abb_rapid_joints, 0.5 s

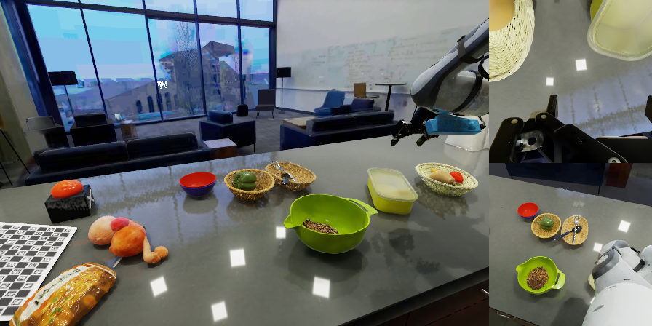R joints -40 0 20 -137 20 167 -18, 571 -212 166, 51 -12 -85, 33 94 6, 87. Camera 3 588 416, 89 -31 -35, -34 -94 -4
MoveAbsJ [-39.6,-0.2,20.3,-137.4,19.8,167.4,-18.2], vmax, fine, tool0;
g_MoveTo 87.2;

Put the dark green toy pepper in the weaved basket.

MoveAbsJ [-18.4,19.0,15.2,-108.9,10.6,151.3,-37.0], vmax, fine, tool0;
